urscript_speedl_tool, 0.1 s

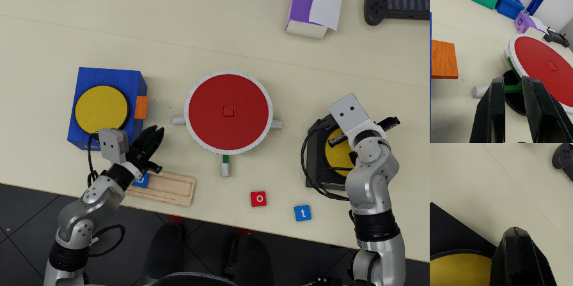R 282 735 241, 7 68 73, 76 -51 40, 0. L -115 723 201, 51 25 82, 80 -48 -35, 16. Camera 846, 0 97 24, 100 0 0

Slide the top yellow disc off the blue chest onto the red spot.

speedl(in_tool([0.000, 0.000, 0.000, 0.00, 0.00, 0.00]), a=5) # right
rq_move(255) # right
speedl(in_tool([0.075, -0.069, 0.021, 0.11, -0.21, 0.66]), a=5) # left
rq_move(227) # left
